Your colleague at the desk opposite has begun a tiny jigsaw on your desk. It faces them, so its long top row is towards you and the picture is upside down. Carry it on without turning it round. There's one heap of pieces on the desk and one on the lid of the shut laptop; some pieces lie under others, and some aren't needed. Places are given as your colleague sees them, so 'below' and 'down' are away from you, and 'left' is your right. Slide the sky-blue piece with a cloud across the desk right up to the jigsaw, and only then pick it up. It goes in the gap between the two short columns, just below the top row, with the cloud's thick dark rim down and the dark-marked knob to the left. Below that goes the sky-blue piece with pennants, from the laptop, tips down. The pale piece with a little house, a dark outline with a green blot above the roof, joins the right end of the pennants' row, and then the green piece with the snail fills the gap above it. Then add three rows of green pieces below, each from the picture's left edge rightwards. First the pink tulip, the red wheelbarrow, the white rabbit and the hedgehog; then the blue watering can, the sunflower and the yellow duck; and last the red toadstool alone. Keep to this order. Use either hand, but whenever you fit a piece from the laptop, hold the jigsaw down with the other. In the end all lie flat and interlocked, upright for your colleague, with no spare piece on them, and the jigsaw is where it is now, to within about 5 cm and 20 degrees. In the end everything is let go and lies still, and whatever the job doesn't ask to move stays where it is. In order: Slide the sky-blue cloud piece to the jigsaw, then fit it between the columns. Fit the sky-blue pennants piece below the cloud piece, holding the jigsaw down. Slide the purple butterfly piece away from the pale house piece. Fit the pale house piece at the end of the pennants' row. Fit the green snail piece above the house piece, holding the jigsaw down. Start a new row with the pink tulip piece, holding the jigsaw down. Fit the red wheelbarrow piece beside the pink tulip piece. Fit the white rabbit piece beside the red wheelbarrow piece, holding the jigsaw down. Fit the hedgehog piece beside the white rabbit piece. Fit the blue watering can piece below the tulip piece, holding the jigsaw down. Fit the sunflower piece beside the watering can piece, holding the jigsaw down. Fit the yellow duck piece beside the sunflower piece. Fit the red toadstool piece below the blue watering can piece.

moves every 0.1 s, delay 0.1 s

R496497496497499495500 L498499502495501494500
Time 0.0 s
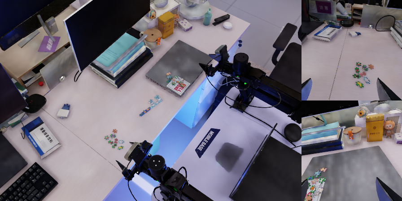C556 R570767495422520560563522574088 L478772367419521555555493583088

R491494493494499490500 L497498505489502487500
R479493484490498481500 L492500512480504477500
R470497476486499474500 L489507516473505470500
R460506469483499467500 L488523518469505466500
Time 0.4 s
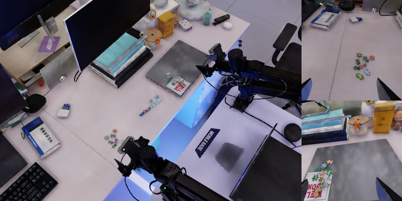C556 R563766489425540552562518576088 L476770369428548550555496583088

R457513466481500464500 L490535517468506465500
R460524466481500465500 L494555511474504471500
R466532468482500467500 L498568505480503479500
R479544477487500475500 L501546501489502490500
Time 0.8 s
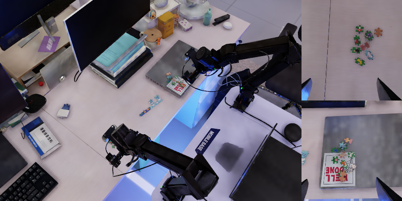C556 R544771477451580536565506576088 L471784376460587529560501580088

R488552485490499482500 L498515502497501498500
R497534494495500491500 L496498502
R497511498 L499498500
R498498501 L500499500
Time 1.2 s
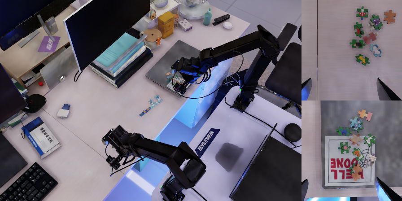C556 R539787472469592525565501576088 L471791376466591524561502579088

hold
hold
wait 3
R496496512496509495500 L500498507496491495460
R492493522492517490500 L500496515493482489460
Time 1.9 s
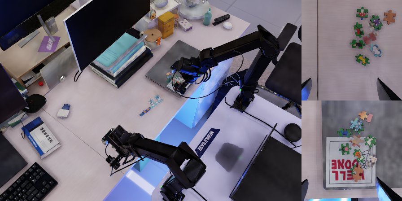C556 R538786473470592525566501575088 L471791377466591523560502580081

R485497542483529485500 L501501530491467480460
R484503555476537481500 L503508537489456473466
R489510548477534484500 L506519530492459474478
R496514529479527487500 L508525518495465478491
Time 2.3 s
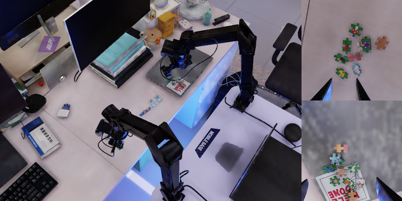C556 R532786491493599513590500544088 L469790392484599504528501596027

R500509507486514492500 L508518507497479486500
R502504499494505497500 L504507502499490494500
R503500495 L503500498500497498500
R501500496 L503501498
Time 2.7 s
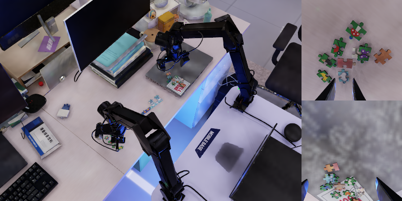C556 R532789497503600500596497527088 L469795396498600498506502600022

R501500497 L503501498
R501500497 L503501498
R501499497 L502500499
R501500498
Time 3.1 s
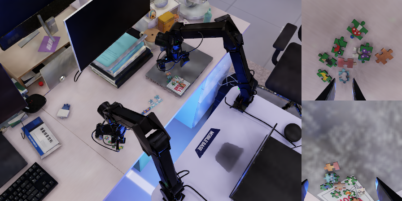C556 R532789496503600500596498528088 L470795396498600498505502600022

hold
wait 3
L500503499499499500500
L500506499
L499506499
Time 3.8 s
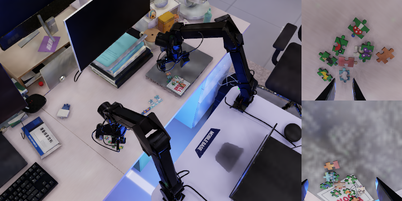C556 R532789496503600499596498528088 L470795396499600498504502600022

L498507500
L499508500
L499507500
L499504500
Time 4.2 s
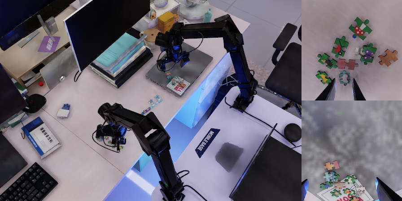C556 R532789496503600499596498528088 L470797395499600498504502600022

L498503500
L499503500
L499503500
L499503500
L499502500
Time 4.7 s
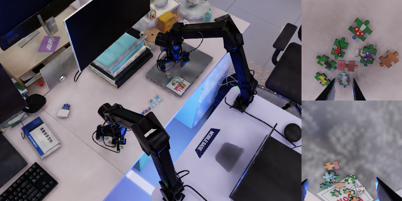C556 R532789496503600499596498528088 L470798395499600498504502600022

hold
hold
hold
L499501500
L499502500
L499502500
L499502500
L499502500
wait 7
L499501500499508501492
L499500500499516502492
L501499505499517501495
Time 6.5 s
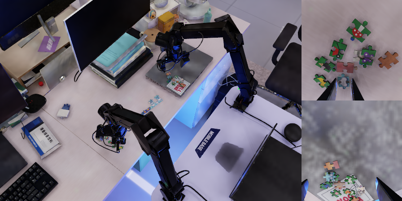C556 R532789496503600499596498528088 L470798396498600498508502600017

L503499510498514501500
L506500519499508500500
L509500525500503499500
L510501528
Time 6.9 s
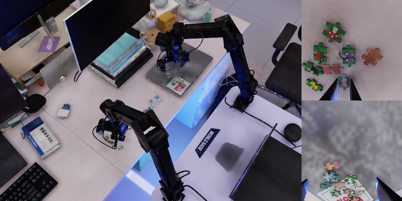C556 R532789496503600499596498528088 L470798400496600496522505597014

L511501529501501498500
L512502530
L512502531501502498500
L513502532501503498500
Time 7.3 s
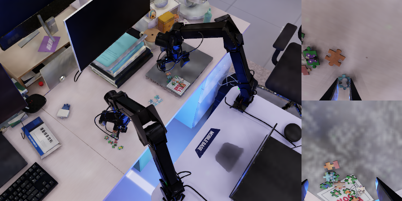C556 R532789496503600499596498528088 L472798411494600496524505597014

L514501531500503497500
L514502530500503497500
L515502529500504497500
L515503529500504497500
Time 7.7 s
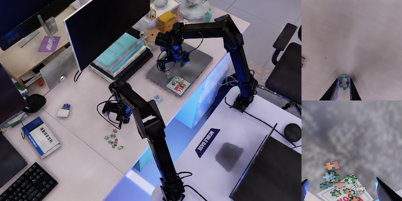C556 R532789496503600499596498528088 L474798422494600496527506596014

L516502530500505497500
L516502529500505497500
L517501529500506497500
L518502528500507497500
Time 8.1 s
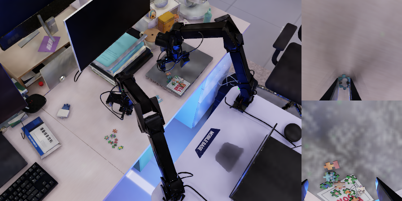C556 R532789496503600499596498528088 L477798433493600497533506594014

L522499533500510496500
L525499536500513496500
L524502527499514496500
L520500523498517497500
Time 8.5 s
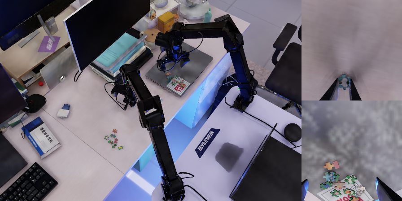C556 R532789496503600499596498528088 L482798445494600497543505590014

L521502523498521498500
L522504517498523497500
L520506511498523497500
L517504507498522497500
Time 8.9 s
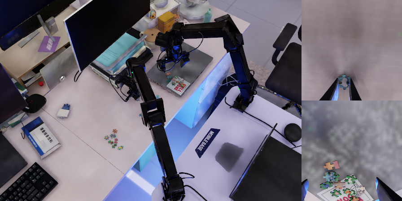C556 R532789496503600499596498528088 L487798453493600498563506578014

L517504506498523497500
L518503505497523497500
L518503504497523496500
L516502503497523496500
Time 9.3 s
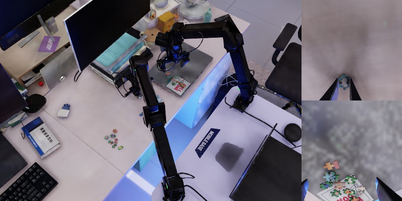C556 R532789496503600499596498528088 L489798455492600500580507559014

L516503501498523497500
L513503500499515497500
L511503500499508497500
L509502499499503496500
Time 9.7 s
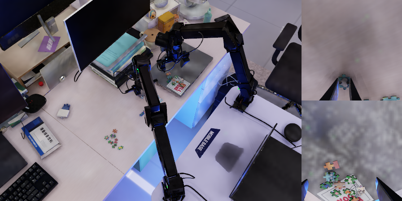C556 R532789496503600499596498528088 L491798456492600501591507541014

L508502499499502496500
L508502499499502496500
L500500500500500500500
L500500500
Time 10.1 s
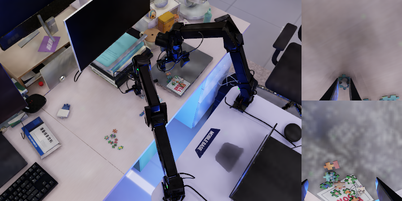C556 R532789496503600499596498528088 L491798456493600501592506540014

hold
hold
hold
hold
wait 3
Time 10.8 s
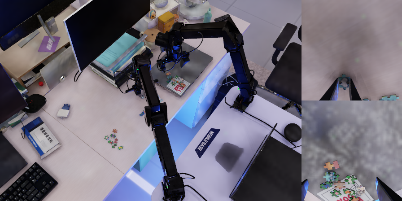C556 R532789496503600499596498528088 L491798456492600501592507540014

hold
L503500500499501497500
L507500500498501495500
L513499500498502495500
L520498500498502496500
L516498500498502497500
L516497500498502498500
L513497500
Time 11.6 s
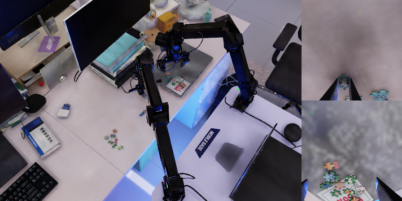C556 R532789496503600499596498528088 L496798456495600500593505537014

L512497500499501499500
L512495500
L510496500
L507496500500500499500
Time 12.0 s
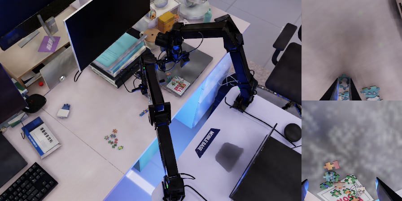C556 R532789496503600499596498528088 L500798456495600499594505535014

L506494500
L506494500
L506493500
L505494500
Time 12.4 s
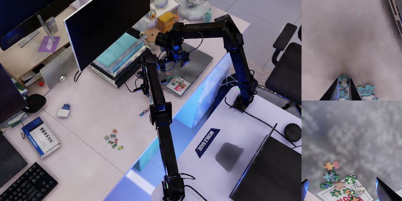C556 R532789496503600499596498528088 L502798456496600498594505535014

L503494500
L501494500
L500493500
L500494500
L500494500
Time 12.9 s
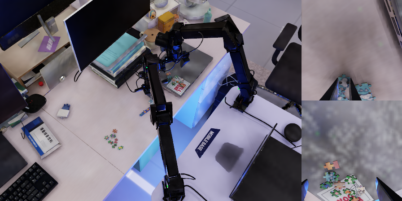C556 R532789496503600499596498528088 L503798456496600497594505535014

L499495501
L500500500500500500500
L500500500
hold
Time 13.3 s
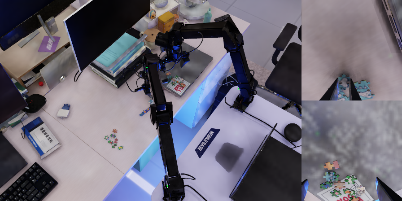C556 R532789496503600499596498528088 L503797456496600498594504535014

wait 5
L499500501502500500500
L498500504
L498501502504500500500
L498502501504500500500
L498504500503500500500
L498502501504500500500
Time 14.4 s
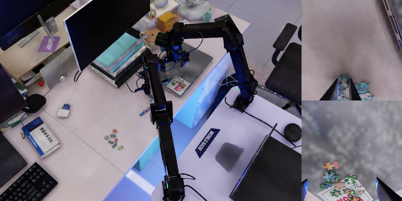C556 R532789496503600499596498528088 L504797455497600498594504535014

L498501504504500501500
L497501504
L498500502
L498501501
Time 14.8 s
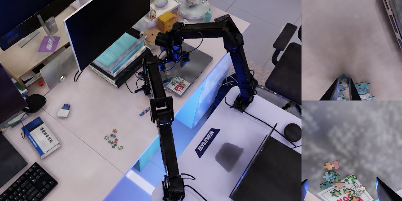C556 R532789496503600499596498528088 L503798456497600501593503535014

L499501501
hold
hold
L499500501500500500495
L499500501500500500495
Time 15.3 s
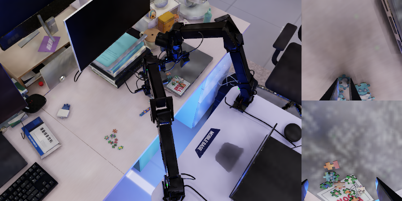C556 R532789496503600499596498528088 L503798456497600501593503536014

L500501500500500500495
L501503498499500500505
L500502499
hold
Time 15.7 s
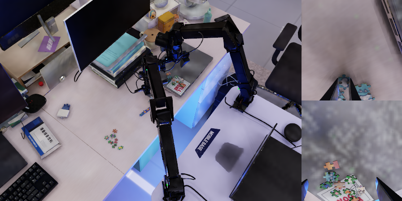C556 R532789496503600499596498528088 L503798456497600502593502536014

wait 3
L500498500
L500497500
L500494500
L500493499501500500500
L501493498501495500500
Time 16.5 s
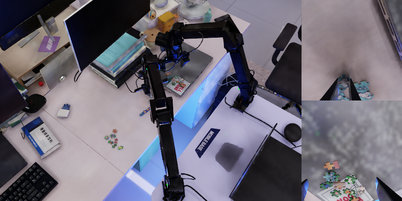C556 R532789496503600499596498528088 L503796456497600502593502536014

L501493499501491500500
L501490501501480500500
L502491499500471499500
L504495496499461499500
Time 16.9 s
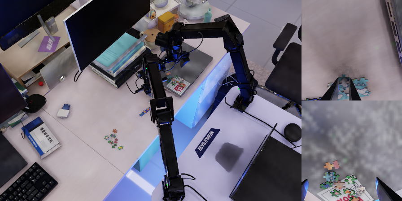C556 R532789496503600499596498528088 L504794456496600502587502550014

L504500493499455499500
L505499493500449499500
L505494495502445500500
L504493496503443500500
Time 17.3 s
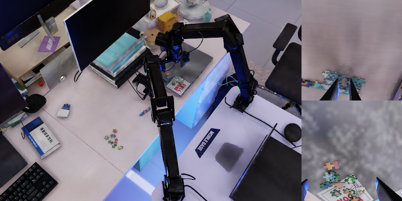C556 R532789496503600499596498528088 L506795454497600497548504588014

L505495495502442500500
L504497496502445500500
L504497496502447501500
L502498497502454501500
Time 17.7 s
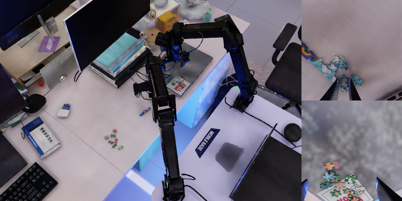C556 R532789496503600499596498528088 L508794453498600496481504598014

L502498498501460501500
L501499499501471501500
L500500498501479501500
L500499499501489501500
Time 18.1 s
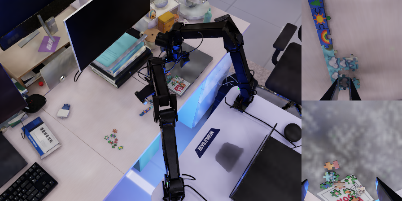C556 R532789496503600499596498528088 L509795453498600495441503581014

L499497501501495501500
L499496501
L499496500
L499496500
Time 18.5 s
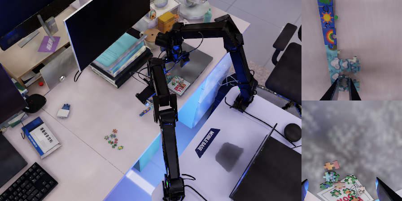C556 R532789496503600499596498528088 L509795453498600495436502577014

L499496500
L500497500
L500498500
hold
hold
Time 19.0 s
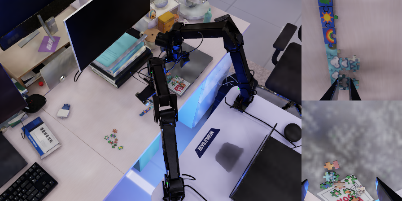C556 R532789496503600499596498528088 L509795453498600496436502577014

hold
L500502500500499499507
L500505500501499498500
L500506499
L500505500
L500503501
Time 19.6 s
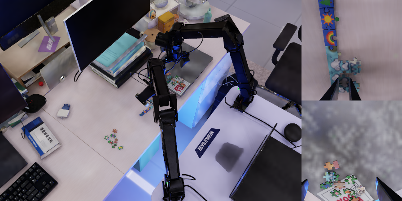C556 R532789496503600499596498528088 L509796452498600496435502576014

hold
hold
hold
hold
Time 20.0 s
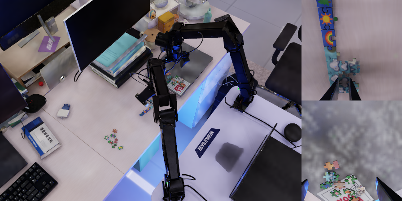C556 R532789496503600499596498528088 L508796453498600497435502576014

hold
hold
hold
hold
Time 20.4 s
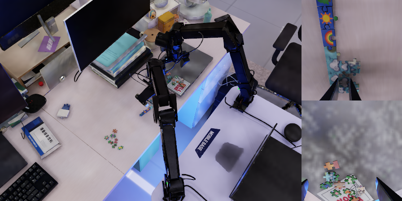C556 R532789496503600499596498528088 L509796453499600497435502576014

hold
hold
L500501500
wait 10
L500501500500500500514
hold
L500500500500500500496
L500500500500500500491
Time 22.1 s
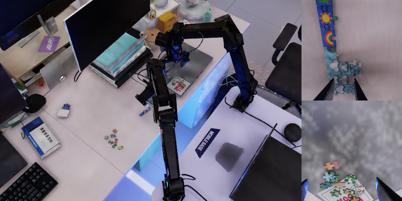C556 R532789496503600499596498528088 L509796453499600497435502576024

L500500500500500500495
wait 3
L500496500
L500492500
L500493500
